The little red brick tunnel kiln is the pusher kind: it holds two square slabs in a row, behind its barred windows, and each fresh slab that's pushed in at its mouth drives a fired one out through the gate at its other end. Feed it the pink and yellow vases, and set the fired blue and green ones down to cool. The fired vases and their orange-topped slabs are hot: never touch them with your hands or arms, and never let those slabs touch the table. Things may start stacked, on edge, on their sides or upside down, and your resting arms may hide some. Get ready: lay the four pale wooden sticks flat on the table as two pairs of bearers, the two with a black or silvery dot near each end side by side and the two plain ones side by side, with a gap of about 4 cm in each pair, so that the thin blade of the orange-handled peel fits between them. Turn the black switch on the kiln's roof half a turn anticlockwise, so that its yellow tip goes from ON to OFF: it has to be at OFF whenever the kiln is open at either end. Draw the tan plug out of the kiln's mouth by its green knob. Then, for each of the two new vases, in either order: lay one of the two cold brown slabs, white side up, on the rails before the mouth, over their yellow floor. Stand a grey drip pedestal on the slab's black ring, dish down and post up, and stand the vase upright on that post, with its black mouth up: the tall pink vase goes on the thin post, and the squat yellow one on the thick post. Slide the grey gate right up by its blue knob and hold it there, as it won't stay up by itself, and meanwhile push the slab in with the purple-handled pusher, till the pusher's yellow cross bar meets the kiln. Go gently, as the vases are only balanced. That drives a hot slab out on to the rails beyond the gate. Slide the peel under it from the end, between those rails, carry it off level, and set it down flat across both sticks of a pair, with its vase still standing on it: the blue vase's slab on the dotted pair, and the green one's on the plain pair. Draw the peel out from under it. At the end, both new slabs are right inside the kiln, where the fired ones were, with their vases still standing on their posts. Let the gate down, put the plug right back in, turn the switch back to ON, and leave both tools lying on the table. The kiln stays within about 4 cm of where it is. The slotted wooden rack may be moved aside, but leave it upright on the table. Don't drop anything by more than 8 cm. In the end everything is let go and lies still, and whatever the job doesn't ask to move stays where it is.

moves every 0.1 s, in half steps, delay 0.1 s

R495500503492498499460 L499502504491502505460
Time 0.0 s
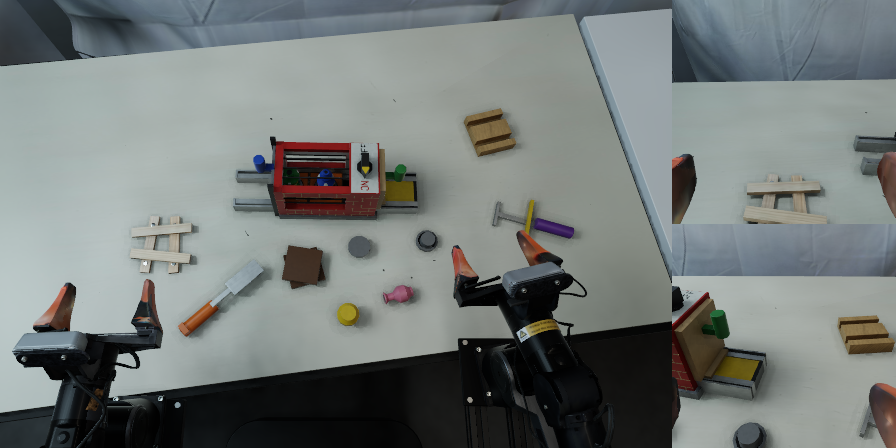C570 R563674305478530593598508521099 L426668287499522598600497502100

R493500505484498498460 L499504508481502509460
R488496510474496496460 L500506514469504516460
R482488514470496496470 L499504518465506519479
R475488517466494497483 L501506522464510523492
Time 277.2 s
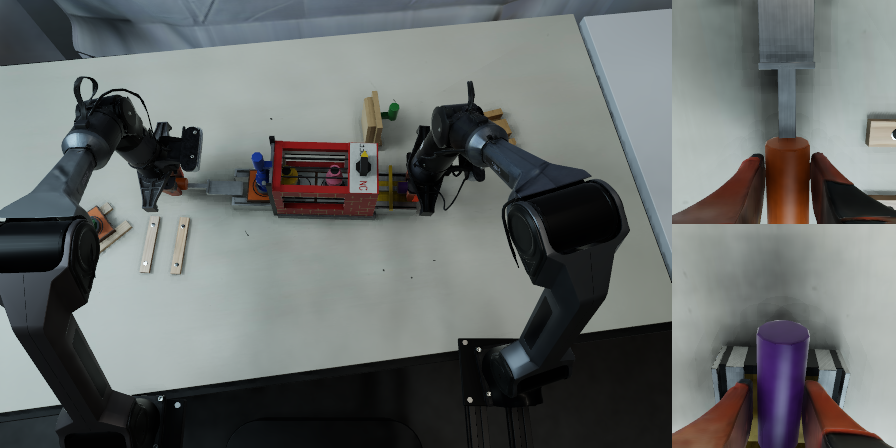C570 R542708341489599500498500400022 L432710342513599498496498400022

L503492506
L501492504
L501494504
L501494504
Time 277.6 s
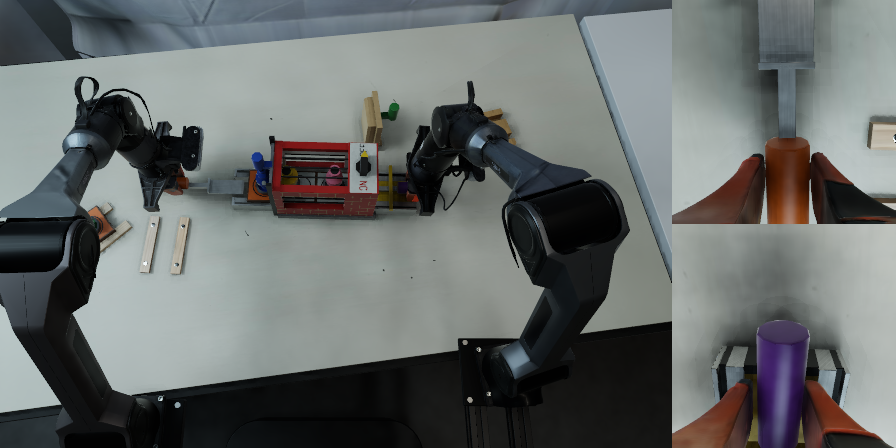C570 R542708341489599500498500400022 L432709343513599498497499400022

L502494502
L500494502
L500496502
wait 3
L504500501
L508502503
L510502501
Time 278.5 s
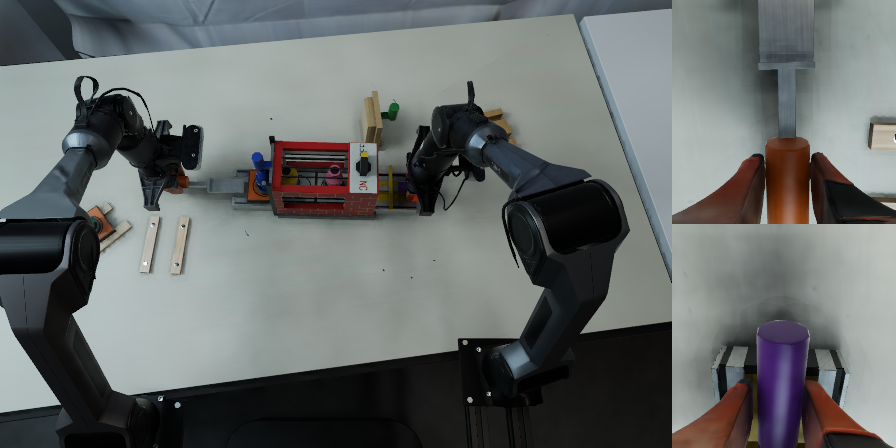C570 R542708341489599500498500400022 L433709343513599499497499400022

L512502502
L510502501
L508502501
L508500501
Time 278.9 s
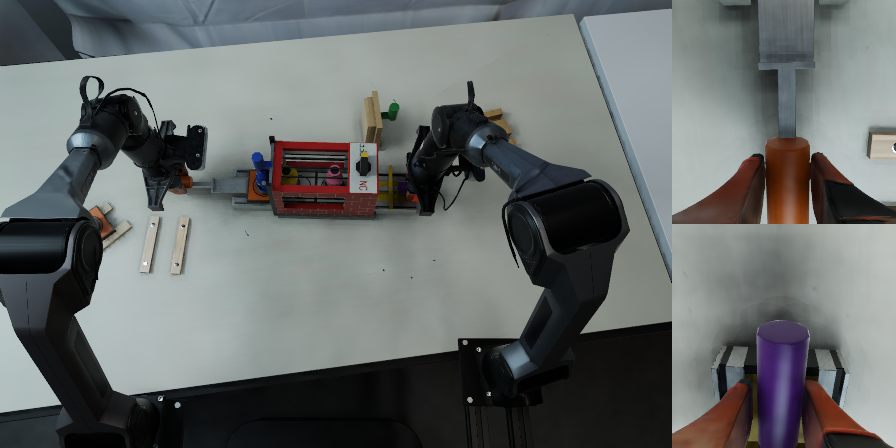C570 R542708341489599500498500400022 L434709343513599499497499400022

L508502501
L510502501
L512500502
L510502501
L508502501
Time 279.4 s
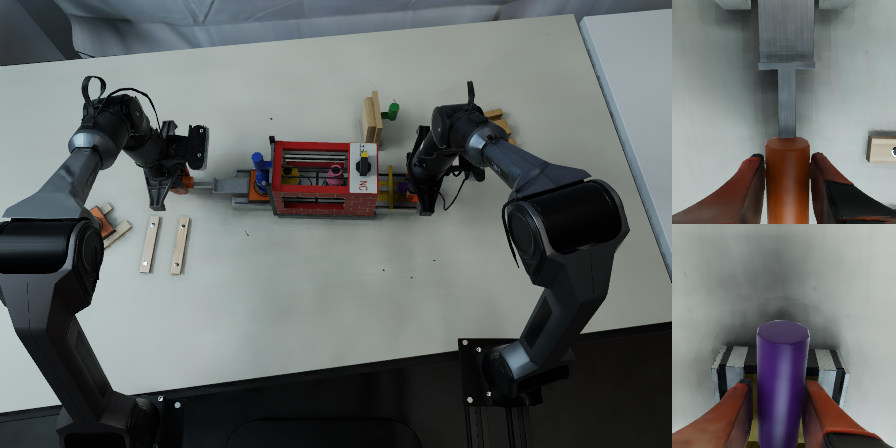C570 R542708341489599500498500400022 L435709343513599499497499400022

L506502501
L506500501
L506502501
L506502501
hold
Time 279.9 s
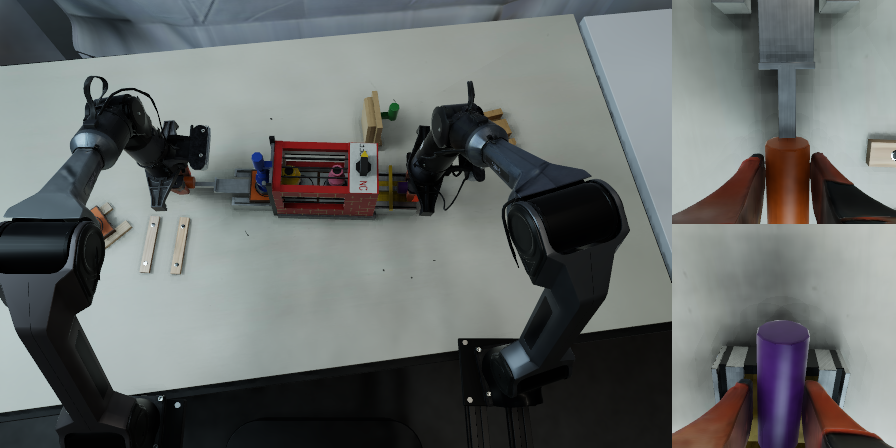C570 R542708341489599500498500400022 L436709343513599499497499400022

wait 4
L488500500
L476500501
R496500499 L470506500
R492502499 L465512501
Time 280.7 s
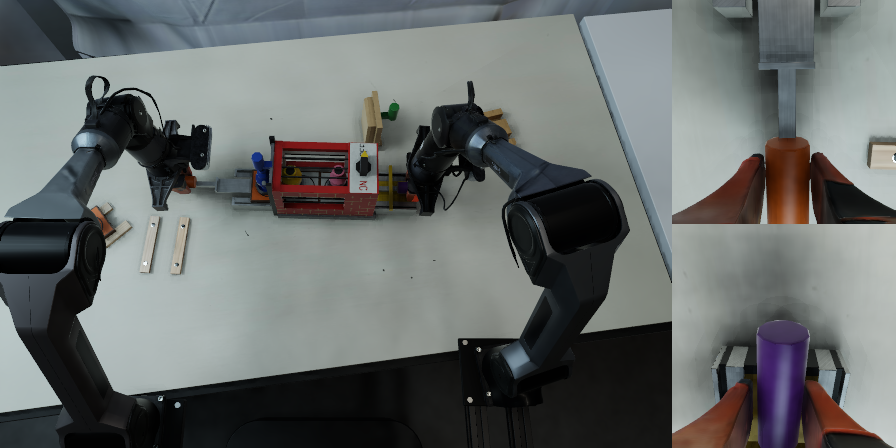C570 R542708341489599500498500400022 L436709343513599499497499400022

R492502499 L470512500
R492502501 L472518498
R492502499 L476520497
R492502501 L477524495
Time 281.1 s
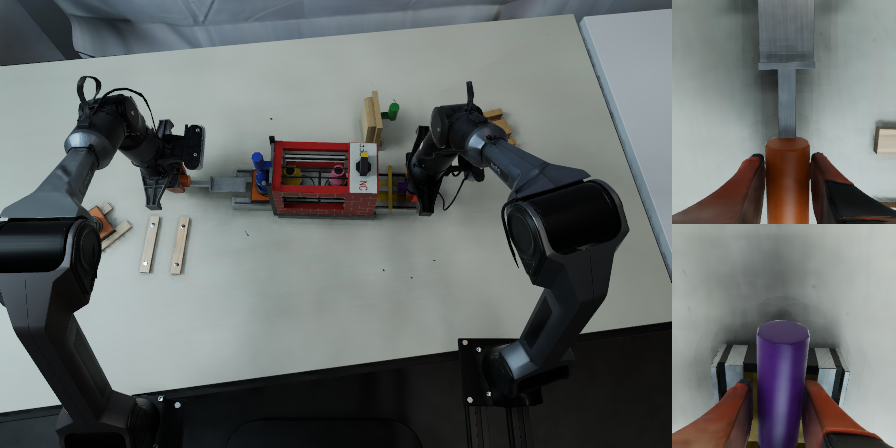C570 R541708341489599500498500400022 L433710344513599500497500400022

R492504499 L479522493
R492502499 L481518491
R492504499 L485514490
R492504499 L486512488
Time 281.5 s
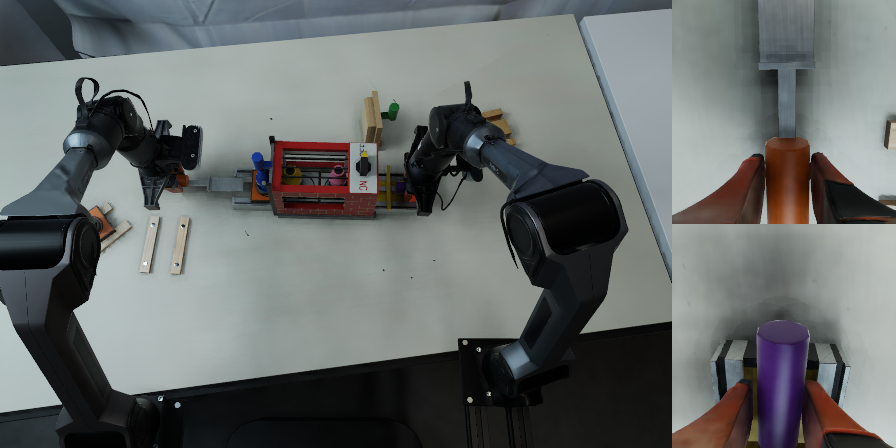C570 R541708341489599500498500400022 L432711345513599501497501400022

R490504501 L488512488
R490504499 L488512488
R490504499 L489510490
R490504499 L493506493
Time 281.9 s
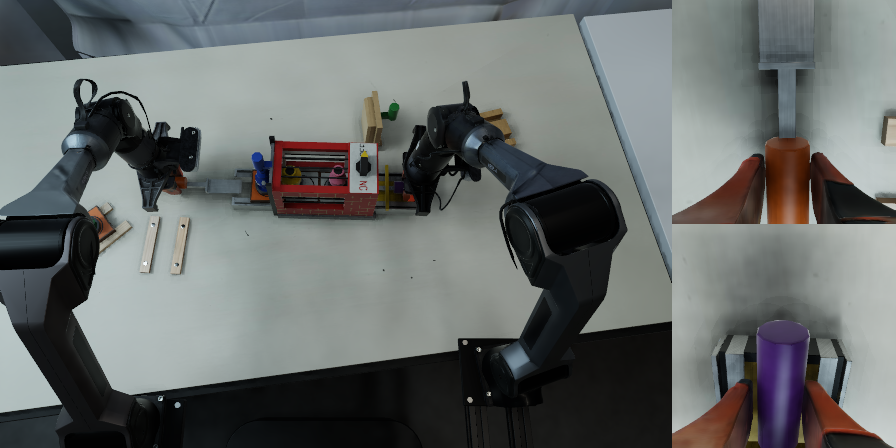C570 R540708341489599501498500400022 L431712344514599500497500400022

R490504499 L496504497
R490506499
R492506499
R494506499
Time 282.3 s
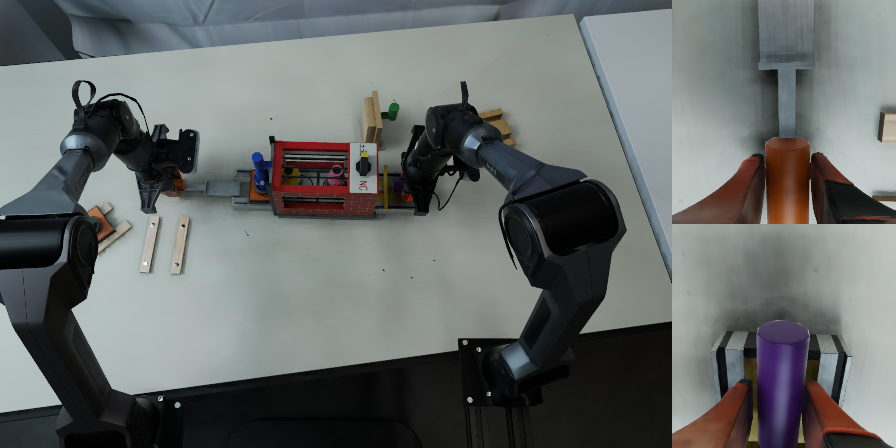C570 R539708341489599501498501400022 L430713343514599499497499400022

R494506499
R494506499
R494506499
R498504500
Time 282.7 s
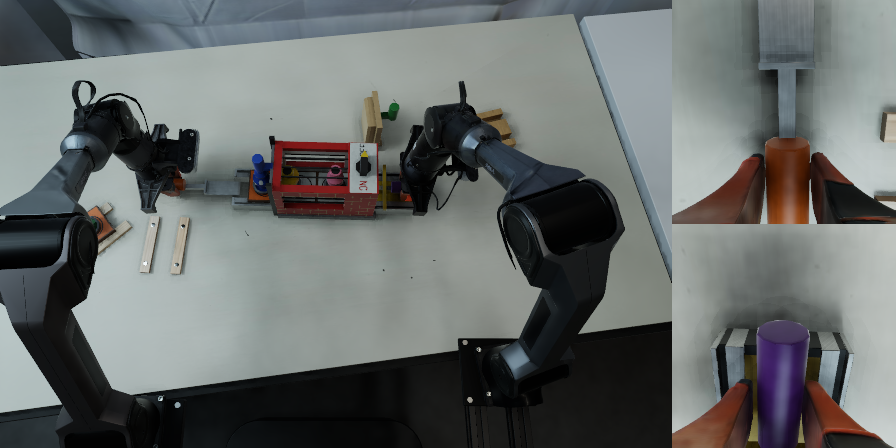C570 R539708342489599501498500400022 L430713343514599499497500400022

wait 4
R498500500
R496500499
R494500499
R492500499
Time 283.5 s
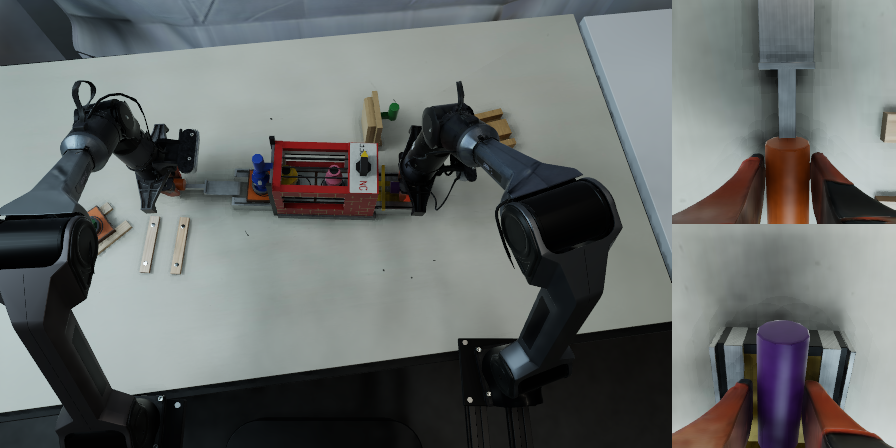C570 R538708342489599500498500400022 L430713343514599499497500400022

R490500499
R490500499
R492500499
R492498499
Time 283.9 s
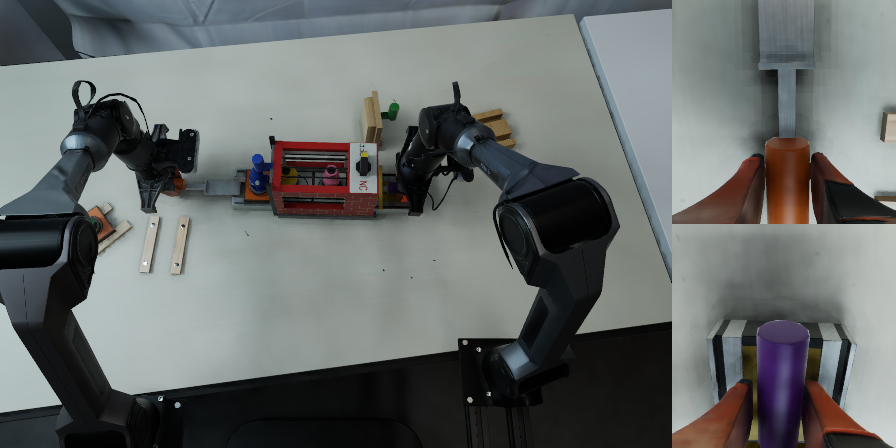C570 R537708341489599500498500400022 L430713343514599499497500400022

R492500499
R492500499
R492500501
R492498501
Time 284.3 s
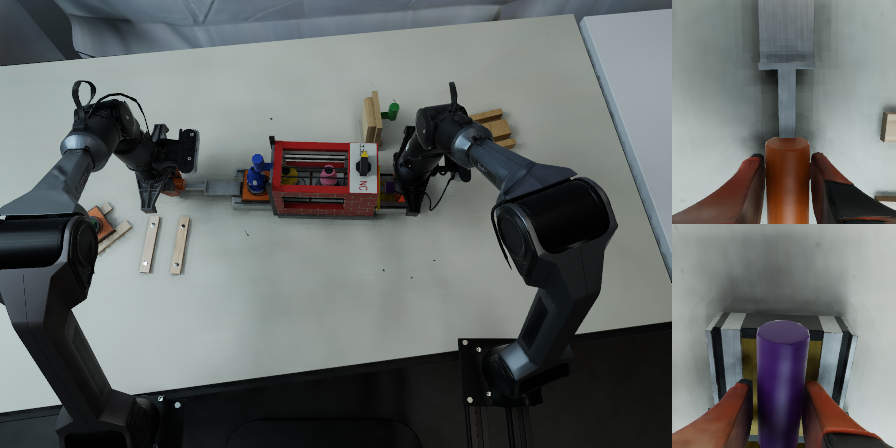C570 R536708341489599501498500400022 L430713343514599499497500400022

R492498501
R492498499
R492500499
R494500497
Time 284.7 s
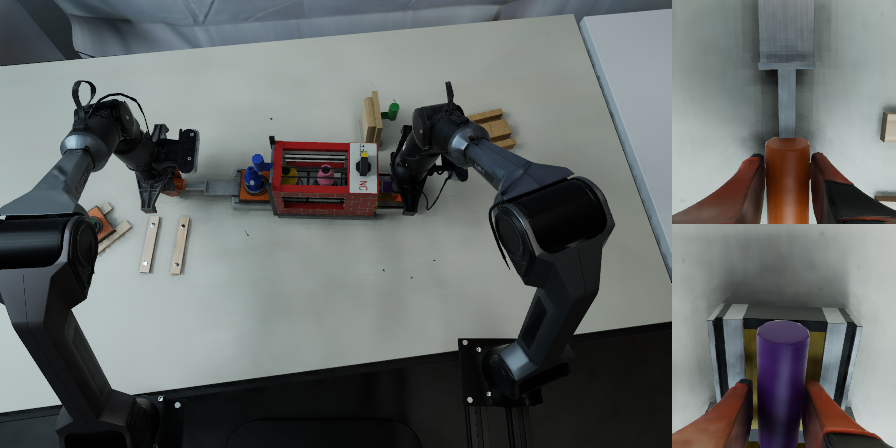C570 R535708342489599501498501400022 L430713343514599499497500400022

R494500497
R496500497
R496500497
R496500497
R496500497
R496498497
R496500497
R496500497
R496500497
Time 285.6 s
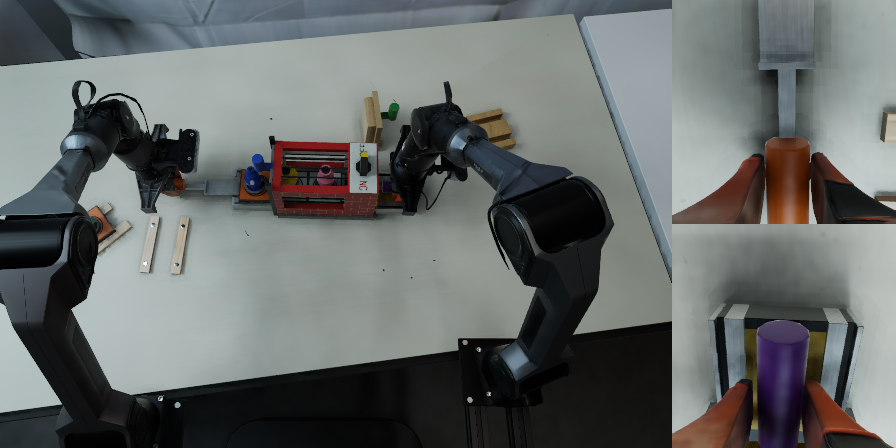C570 R535708342489599501498501400022 L430713343514599499497500400022

R496500497
R496500497
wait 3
R520500499 L520498499
R544498500 L542498500
R571500500500500502490 L559496500
R595500499 L573496500500502500490
R609498501 L567494499
R611496501 L559494500
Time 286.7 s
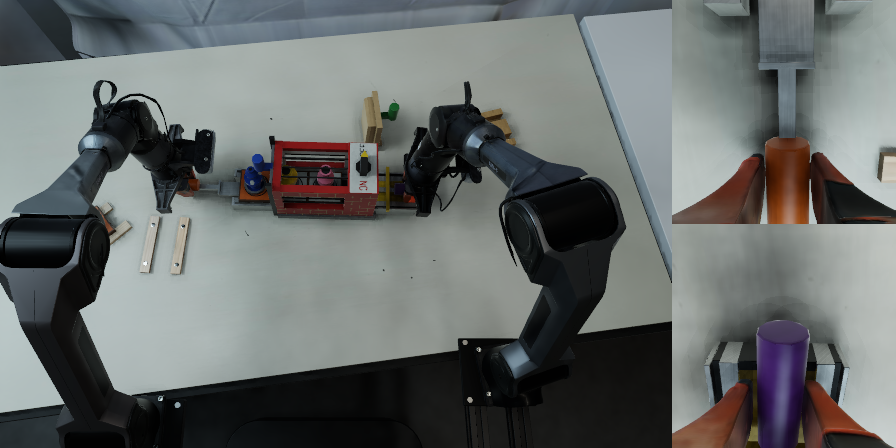C570 R542709341488599499497498400022 L438713343513599499496499400022

R591496501 L542494502
R589494498 L530488502
R593494497 L522484503
R589494496 L518482503
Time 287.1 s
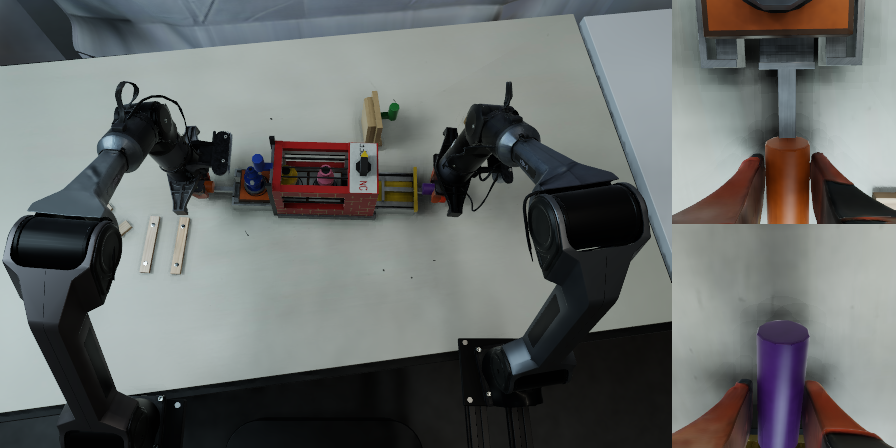C570 R555709341487599499497498400022 L444713342513599498496498400022

R593502497 L514478504
R598508496 L512472504
R579508495 L509472505
R572520494 L501472504
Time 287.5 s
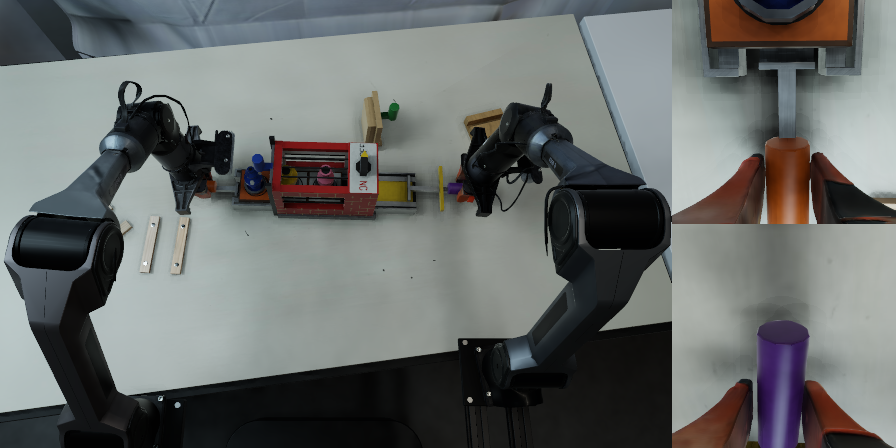C570 R567709341486599500497499400022 L445712342513599498497498400022

R565536495 L495472503
R553542493 L486472502
R537542493500498500490 L481472503
R525528491 L463472505
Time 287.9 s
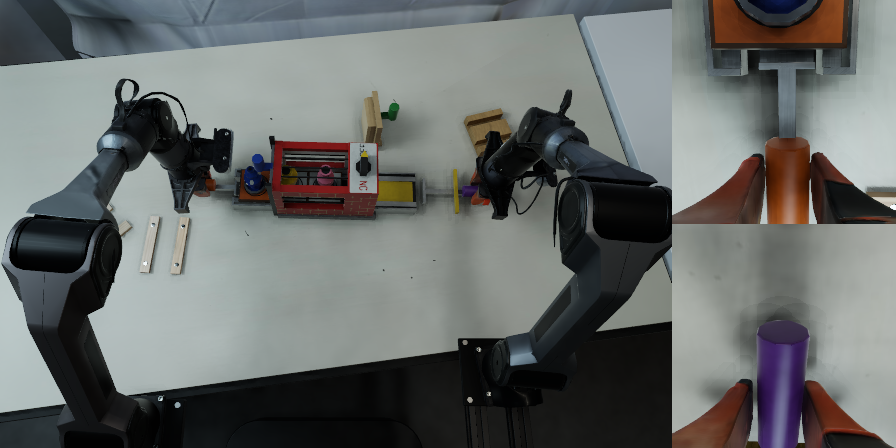C570 R574713341486599500497500400022 L444711342513599498497498400022

R521516493 L452472507
R521508493 L444472508
R521506491 L440472508504502503490
R521506491 L439472504504500503490
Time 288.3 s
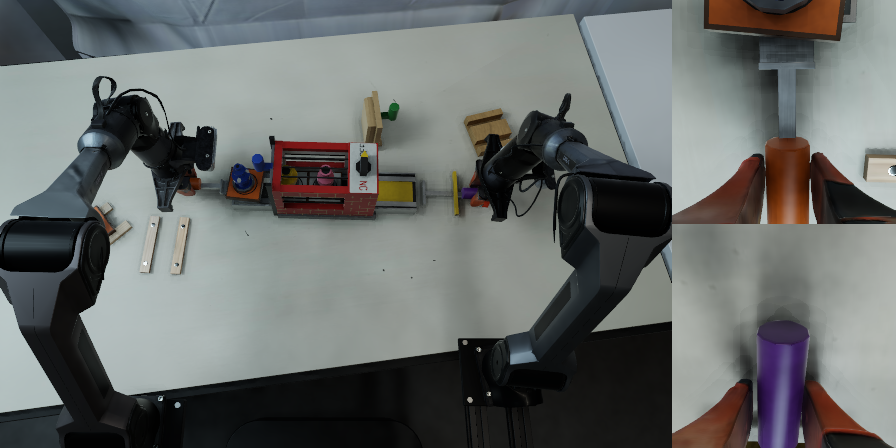C570 R574715341485599500497500400022 L437710342514599497497498400022

R521506491 L437472499504498503490
R517506492 L451472491504488501490
R511504495 L466472483504480501490
R504502499 L484476473502476500490
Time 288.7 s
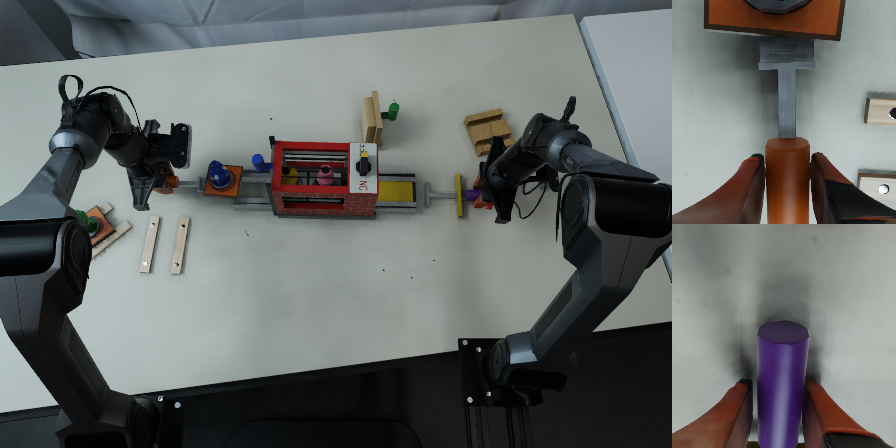C570 R576715341485599500497500400022 L427707342513599499501499400022

L496482471502472500490
L500484472502470500490
L500484472504470501490
L500484472504470501490
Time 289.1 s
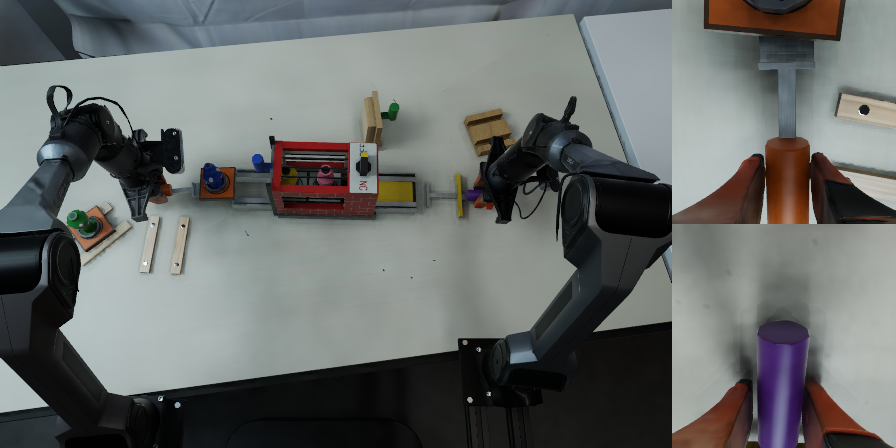C570 R576716341485599500497500400022 L426706336513599499515497401022

L500486474504470499490
L500486474504468499490
L500486474504468499490
L500486474504468499490
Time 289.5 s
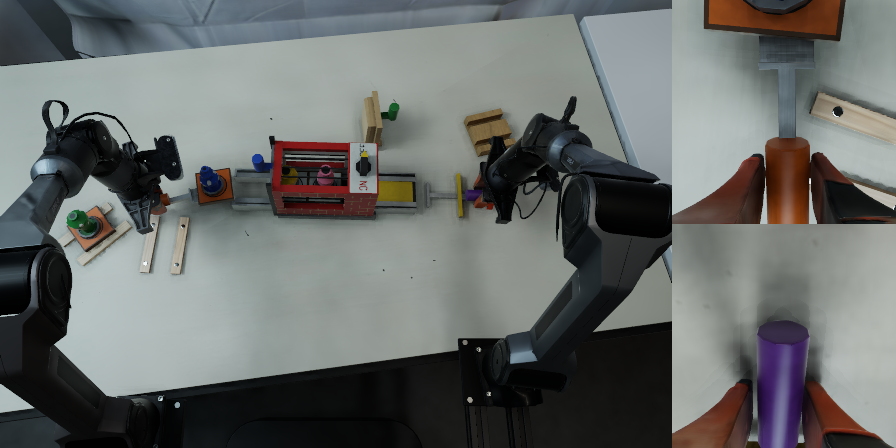C570 R576716341485599500497500400022 L426705331512599501530498405022

L500488474504468499490
L500490474504468499490
L500490474504468499490
L500490474504468499490
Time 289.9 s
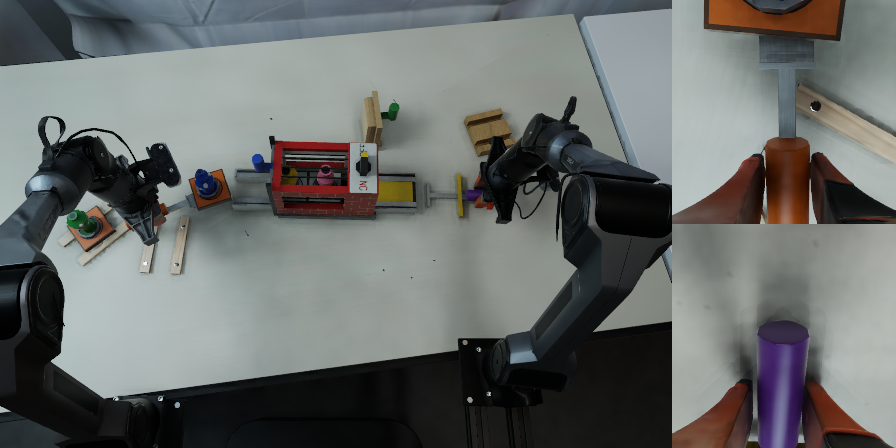C570 R576716341485599500497500400022 L426705326511599503545498411022

L500490474504468499490
L500490474504468501490
L500492474504468501490
L500492474504470501490
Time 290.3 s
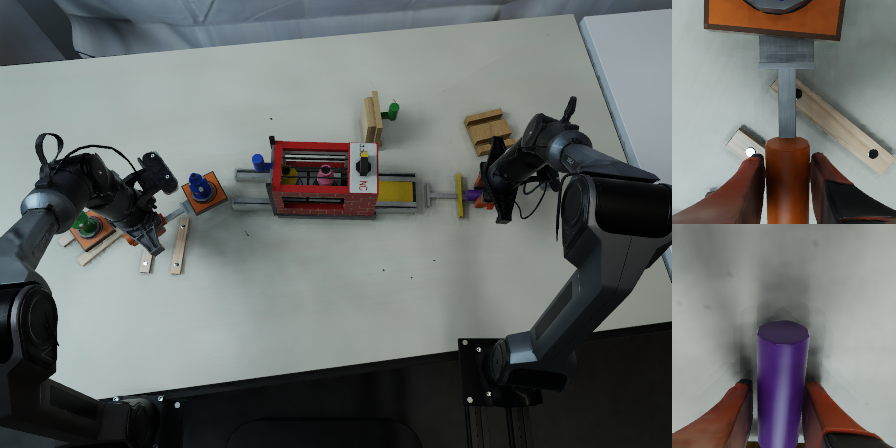C570 R576716341485599500497500400022 L426704320510599505559498420022

L500494474504472501490
L497494475504472501490
L497494475504470501490
L497496475504470501490
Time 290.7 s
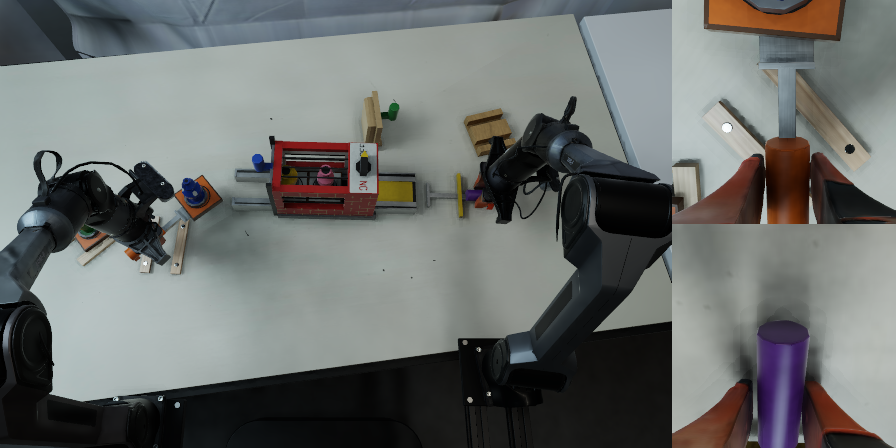C570 R576716341485599500497500400022 L426705315510599506572498430022

L500496474504472501490
L500496474504472503490
L498498473504472503490
L497498475506472503490
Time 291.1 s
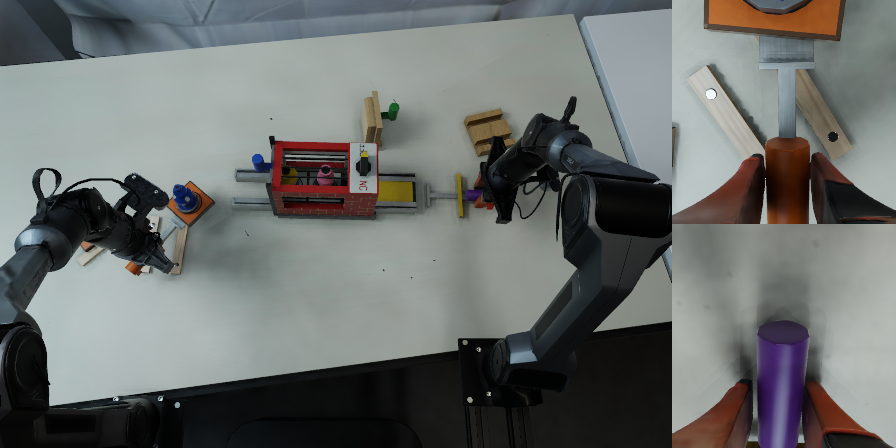C570 R576716341485599500497500400022 L426705310508599508582498443022

L499498476506472501490
L501498476506472501490
L501500476504472501490
L499500476504472503490
